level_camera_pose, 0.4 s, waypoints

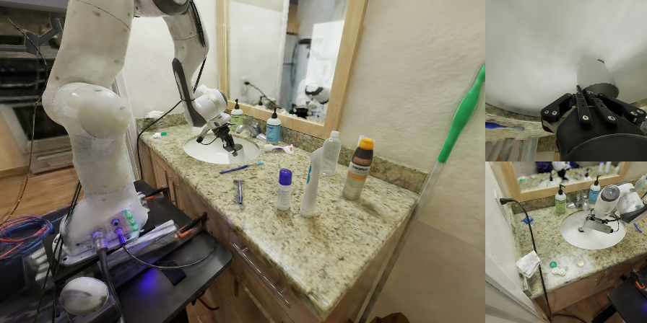R -33 418 927, 47 88 4, 7 -8 99, 6. Camera 383, 1 45 89, 100 -1 0
R492605482547588504507492599006

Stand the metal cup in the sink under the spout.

R493610485548587506507490599000
